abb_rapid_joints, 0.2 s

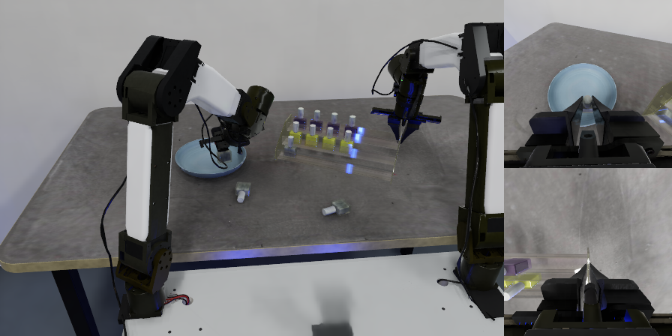R joints 1 111 91 -58 5 27, 417 -314 79, 17 -8 -98, -46 -89 0, 4. L joints -34 105 66 -15 -42 -42, 423 153 90, 72 30 -63, 38 -92 -1, 15. Camera -478 156 581, 84 -7 -53, -9 -100 -1
T_ROB_R: MoveAbsJ [0.5,111.3,91.2,-57.9,4.6,27.1], vmax, fine, tool0;
T_ROB_R: g_MoveTo 3.9;
T_ROB_L: MoveAbsJ [-34.3,105.0,66.1,-14.8,-41.7,-42.5], vmax, fine, tool0;
T_ROB_L: g_MoveTo 15.1;

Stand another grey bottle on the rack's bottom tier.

T_ROB_R: g_MoveTo 0.0;
T_ROB_L: MoveAbsJ [-35.6,103.7,68.6,-17.4,-39.9,-40.6], vmax, fine, tool0;
T_ROB_L: g_MoveTo 0.0;
